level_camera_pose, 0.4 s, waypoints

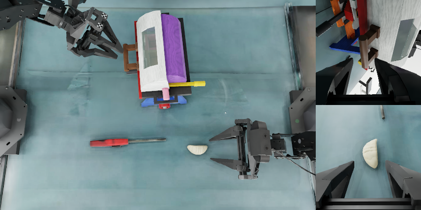R 156 746 76, -88 48 0, 1 1 100, 44. L -106 627 309, 82 51 -28, 54 -84 4, 31. Camera 783, 0 97 26, 100 0 0
R539687269412548500501501600044 L474657327582551472554416504031

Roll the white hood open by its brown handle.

R539687269412548500501501600045 L477658327582550472553415504030
